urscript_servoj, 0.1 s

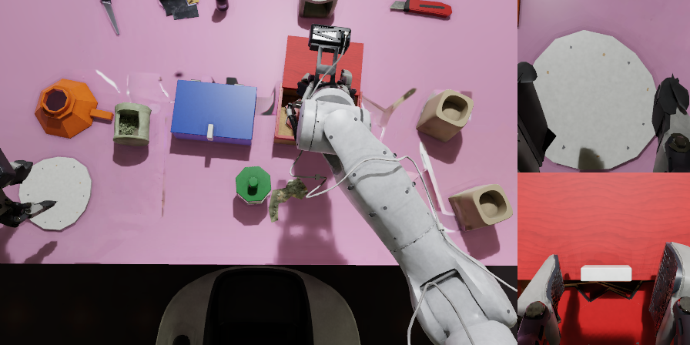R joints -49 -77 46 -78 -65 44 57, 565 -119 84, 64 -6 -77, -10 -100 0, 62. L joints 109 -15 -84 -87 49 -44 5, 337 415 98, 43 -58 -70, -78 -63 4, 69. Camera 229 3 925, 17 0 -98, 2 -100 0
servoj([-0.8565, -1.3430, 0.8019, -1.3595, -1.1351, 0.7658, 0.9996]) # right
rq_move(124) # right
servoj([1.9061, -0.2612, -1.4674, -1.5140, 0.8574, -0.7665, 0.0854]) # left
rq_move(109) # left

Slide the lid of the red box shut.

servoj([-0.8749, -1.3479, 0.8114, -1.3444, -1.1233, 0.7553, 0.9681]) # right
rq_move(123) # right
rq_move(106) # left
